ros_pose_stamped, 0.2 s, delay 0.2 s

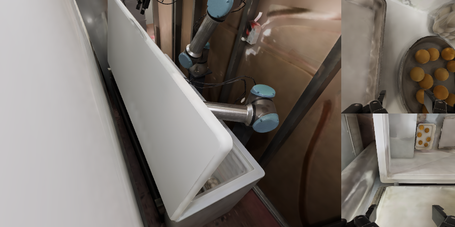R 357 -537 1035, 48 -3 -88, 6 100 0, 88. L 477 178 120, -15 46 -88, -3 89 46, 63. Camera 769 695 1471, -31 -59 -75, -89 46 0
right_pose: {position: {x: 0.3571, y: -0.5366, z: 1.0353}, orientation: {x: 0.027, y: 0.969, z: -0.008, w: 0.245}}
right_gripper: {position: 0.0876}
left_pose: {position: {x: 0.4774, y: 0.1778, z: 0.1203}, orientation: {x: 0.033, y: -0.968, z: -0.237, w: 0.070}}
left_gripper: {position: 0.0631}

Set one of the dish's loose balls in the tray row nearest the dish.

left_pose: {position: {x: 0.4767, y: 0.2338, z: 0.1003}, orientation: {x: 0.085, y: -0.979, z: -0.172, w: 0.069}}
